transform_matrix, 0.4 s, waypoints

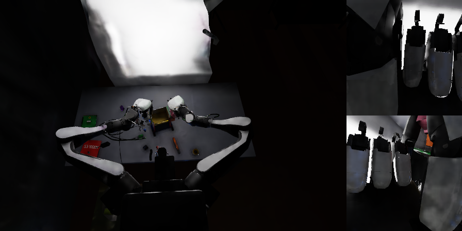R 457 -79 101, -2 43 -90, -90 -40 -17, 16, tips 40 94 69, 41 52 75, 24 76 9, 40 74 -4, 55 73 -17. L 419 73 136, -11 -70 -70, 97 -23 7, 0, tips 34 -83 67, 32 -56 70, 19 -71 12, 33 -72 -1, 47 -71 -13. Camera -169 -33 1194, 48 -3 -88, -4 -100 1
right matrix: 0.430 -0.903 -0.019 0.457 -0.810 -0.395 0.433 -0.079 -0.399 -0.171 -0.901 0.101; gripper: 0.016; thumb: 0.040 0.094 0.069; index: 0.041 0.052 0.075; middle: 0.024 0.076 0.009; ring: 0.040 0.074 -0.004; little: 0.055 0.073 -0.017
left matrix: 0.206 0.972 -0.114 0.419 0.674 -0.225 -0.704 0.073 -0.709 0.068 -0.701 0.136; gripper: 0.000; thumb: 0.034 -0.083 0.067; index: 0.032 -0.056 0.070; middle: 0.019 -0.071 0.012; ring: 0.033 -0.072 -0.001; little: 0.047 -0.071 -0.013

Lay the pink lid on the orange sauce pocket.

right matrix: 0.392 -0.912 -0.121 0.456 -0.818 -0.405 0.409 -0.078 -0.422 -0.062 -0.905 0.096; gripper: 0.000
left matrix: 0.200 0.971 -0.132 0.414 0.675 -0.234 -0.699 0.072 -0.710 0.050 -0.702 0.131
